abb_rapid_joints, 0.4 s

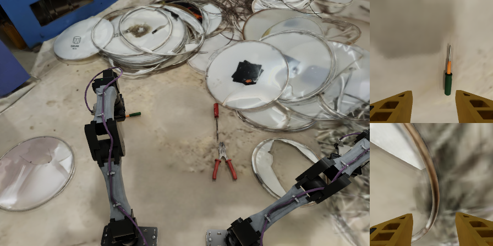R joints -58 151 148 -88 0 -43, 261 -609 70, 0 1 -100, -25 -97 -1, 42. L joints 13 137 129 -71 -2 -93, 497 310 101, 18 8 -98, 94 27 19, 40. Camera -116 -5 945, 56 1 -83, 3 -100 1
T_ROB_R: MoveAbsJ [-58.2,150.6,147.8,-87.9,0.0,-43.4], vmax, fine, tool0;
T_ROB_R: g_MoveTo 41.7;
T_ROB_L: MoveAbsJ [12.8,137.2,129.0,-70.7,-1.9,-93.0], vmax, fine, tool0;
T_ROB_L: g_MoveTo 40.5;

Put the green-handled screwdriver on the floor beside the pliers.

T_ROB_R: g_MoveTo 42.0;
T_ROB_L: MoveAbsJ [7.7,144.8,141.4,-73.1,0.3,-100.1], vmax, fine, tool0;
T_ROB_L: g_MoveTo 40.1;
